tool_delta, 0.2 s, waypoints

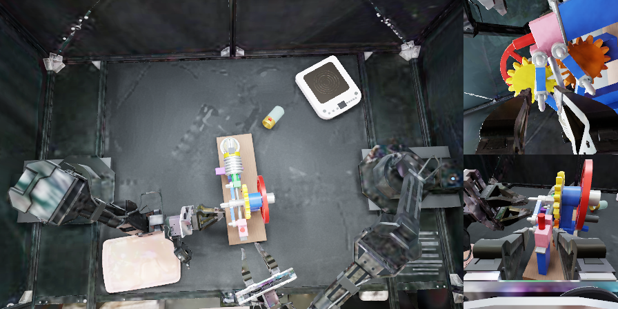R 47 900 -28, -39 22 90, 92 5 39, 29. L -32 918 61, 99 0 14, -5 94 33, 23. Camera 1053, 0 97 23, 100 0 0

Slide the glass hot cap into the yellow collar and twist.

R500500500500500500501 L502497487501501498502
